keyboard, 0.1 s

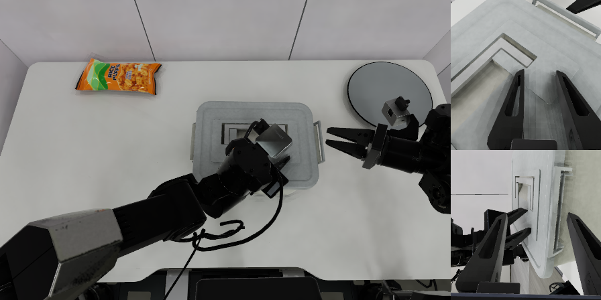R 213 505 235, -88 25 39, 27 96 1, 57. L 107 516 207, 67 48 57, 64 0 -76, 31. Camera 673, 0 92 38, 100 0 0

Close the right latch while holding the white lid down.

R> a2 r6 s1 i2 q1 l3 x1 L> r10 x1
